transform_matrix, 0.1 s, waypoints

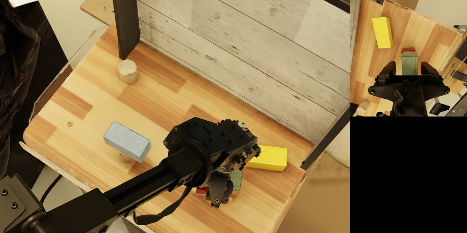R 272 -75 67, 1 0 -100, -93 -36 -1, 51. Camera 84 -123 771, 30 20 -93, 55 -84 0
matrix: 0.364 -0.931 0.011 0.272 -0.931 -0.364 -0.004 -0.075 0.008 -0.009 -1.000 0.067; gripper: 0.051

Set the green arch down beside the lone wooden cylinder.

matrix: 0.372 -0.928 0.010 0.272 -0.928 -0.372 -0.003 -0.075 0.007 -0.008 -1.000 0.067; gripper: 0.011
